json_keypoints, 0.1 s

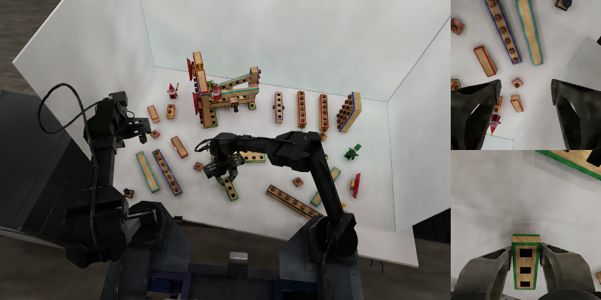R 215 47 38, -23 -13 -96, 47 -88 1, 31. L 230 352 261, 16 4 -99, -29 96 -1, 55. Camera -197 31 996, 50 3 -87, 7 -100 1
{"right": {"points": [243.1, 62.9, 153.2, 203.2, 69.5, 37.4, 227.2, 24.4, 37.8]}, "left": {"points": [211.2, 347.0, 379.1, 219.4, 387.8, 260.5, 241.1, 316.1, 260.9]}}

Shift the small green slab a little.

{"right": {"points": [244.1, 65.0, 150.9, 210.8, 58.0, 35.4, 220.3, 40.4, 35.4]}, "left": {"points": [211.1, 346.8, 378.9, 219.3, 387.8, 260.4, 241.0, 316.1, 260.7]}}
